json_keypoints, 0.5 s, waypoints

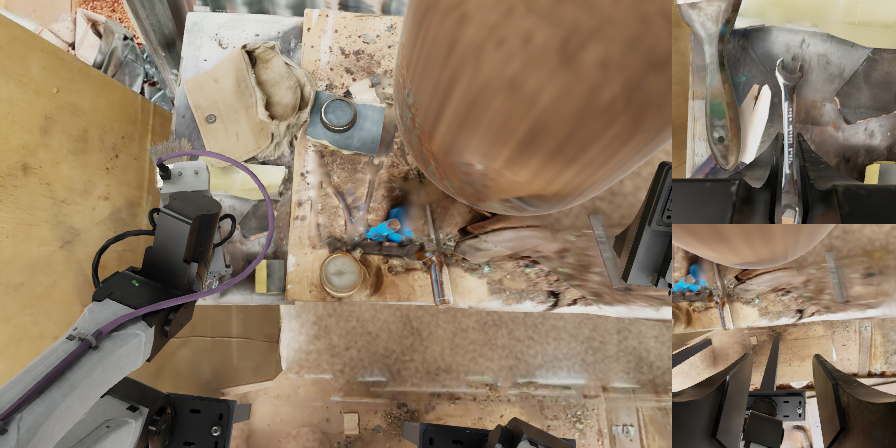R 222 -281 317, 63 -1 -78, -1 -100 0, 49. L 251 200 32, 66 11 -75, 19 -98 2, 9. Camera 55 1 778, 32 2 -95, 11 -99 1
{"right": {"points": [146.5, -279.8, 410.4, 222.5, -245.9, 317.2, 221.7, -315.1, 317.1]}, "left": {"points": [172.6, 185.8, 121.2, 254.1, 185.3, 31.9, 248.5, 213.8, 31.3]}}

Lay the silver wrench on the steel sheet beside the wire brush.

{"right": {"points": [147.4, -280.1, 409.3, 223.4, -245.9, 316.2, 222.7, -315.5, 316.1]}, "left": {"points": [169.8, 188.3, 114.7, 250.0, 190.5, 24.9, 246.6, 210.2, 24.6]}}
